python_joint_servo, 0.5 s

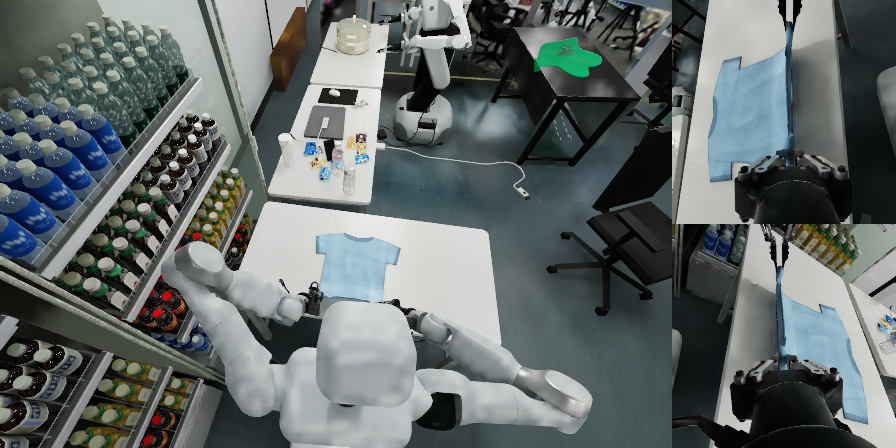R joints -47 10 -18 131 11 -17 -17, 361 -114 99, 46 60 -66, 85 -8 52, 12. L joints -66 -56 132 -136 -61 23 -24, 383 105 99, 48 -32 -82, -85 7 -52, 12. Camera -90 23 1309, 57 4 -82, 7 -100 0
right.servo_j([-0.817, 0.174, -0.310, 2.291, 0.198, -0.297, -0.293])
right.gripper.move(0.012)
left.servo_j([-1.157, -0.970, 2.312, -2.376, -1.056, 0.394, -0.412])
left.gripper.move(0.012)

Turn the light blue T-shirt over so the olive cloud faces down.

right.servo_j([-0.855, 0.160, -0.339, 2.310, 0.209, -0.303, -0.282])
right.gripper.move(0.040)
left.servo_j([-1.138, -1.006, 2.346, -2.398, -1.084, 0.360, -0.413])
left.gripper.move(0.040)
